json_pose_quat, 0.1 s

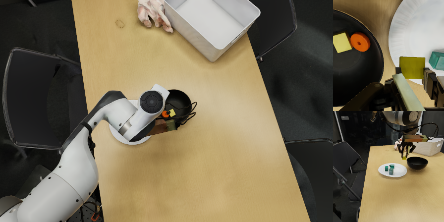R 703 -62 120, 5 16 -98, -71 70 8, 31. Camera 569 -243 1078, 18 12 -98, 54 -84 0
{"arm": {"position": [0.703, -0.062, 0.120], "rotation": [0.057, -0.381, 0.921, 0.066], "gripper": 0.031}}

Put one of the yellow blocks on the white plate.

{"arm": {"position": [0.667, -0.036, 0.123], "rotation": [0.033, -0.355, 0.933, 0.035], "gripper": 0.000}}
